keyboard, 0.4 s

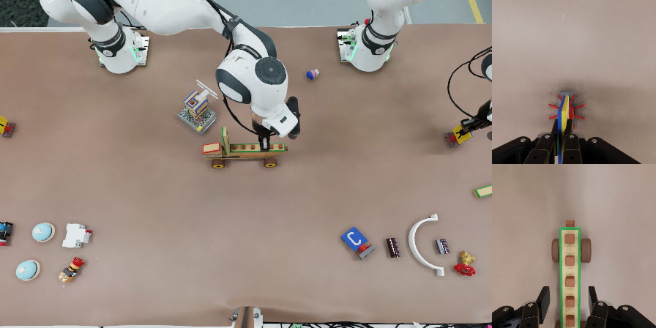R 39 879 409, -1 100 -1, 3 -1 -100, 48. L 766 954 476, 0 100 0, -98 0 -18, 9. Camera 1038, -2 94 35, 100 2 0

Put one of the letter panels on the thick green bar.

R> a37 r84 x1 L> a65 r57 s7 e10 x8
